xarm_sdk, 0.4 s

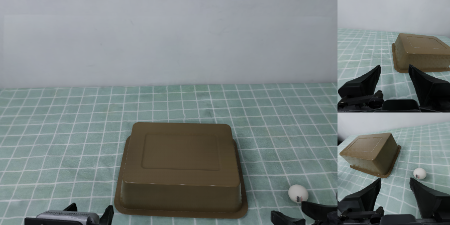R 179 -205 84, 68 37 -63, 31 -93 -21, 69. L 181 175 96, 88 -17 -44, -13 -98 13, 69. Camera 10 21 547, 68 1 -73, 0 -100 -2
right.set_servo_cartesian([179.5, -205.3, 84.0, -161.5, -48.4, 4.2])
right.set_gripper_position(587)
left.set_servo_cartesian([181.4, 175.3, 96.0, 163.5, -62.7, 7.3])
left.set_gripper_position(587)

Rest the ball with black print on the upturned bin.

right.set_servo_cartesian([190.2, -226.3, 96.8, -170.0, -42.4, 10.3])
right.set_gripper_position(594)
left.set_servo_cartesian([181.5, 175.3, 96.1, 163.5, -62.7, 7.3])
left.set_gripper_position(589)
